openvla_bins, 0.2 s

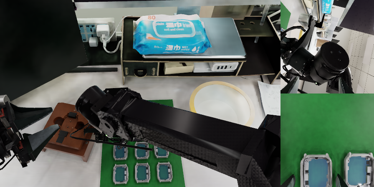R -49 104 651, 0 22 98, 100 -5 1, 46. L -181 56 482, 85 -36 38, -2 -75 -66, 48. Camera 604, 0 -60 -80

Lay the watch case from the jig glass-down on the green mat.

128 128 128 128 128 128 149 128 128 128 128 128 128 140
